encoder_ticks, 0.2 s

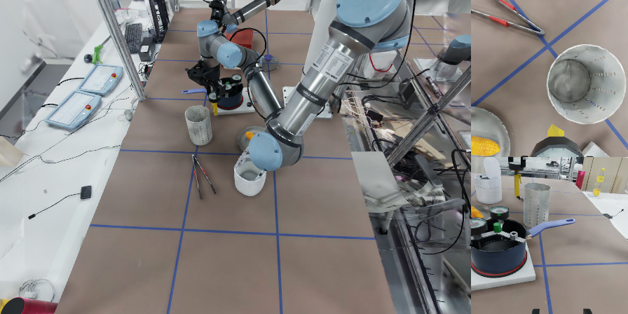R joints 59 -68 70 15 137 13, 567 -305 226, 18 83 -53, 98 -13 12, 44. L joints -52 -124 -112 -68 -124 -99, 505 259 266, 0 -1 -100, 77 -63 1, 56. Camera 369 1119 1017, 3 -57 -82, -100 -4 0
2722,1279,2843,2216,3601,2191,44,1455,641,774,1277,638,919,56

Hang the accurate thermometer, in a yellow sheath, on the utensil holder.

2722,1279,2843,2216,3601,2191,45,1439,626,817,1265,636,937,16
